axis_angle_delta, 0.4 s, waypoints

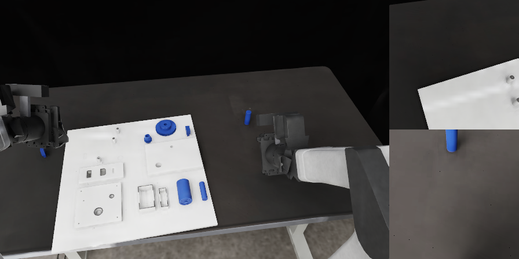R 348 -253 30, 71 0 -71, 0 -100 -1, 10. L 467 284 92, 72 -30 -62, -32 -94 9, 38. Camera -117 0 707, 68 -9 -73, -14 -99 -1

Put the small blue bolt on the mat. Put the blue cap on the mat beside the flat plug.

right position: 0.0 0.0 0.0; rotation: -0.74 0.58 -0.35 0.1; gripper: 0.0
left position: -4.2 -11.1 3.0; rotation: -0.10 -0.22 -0.97 39.1; gripper: 3.7
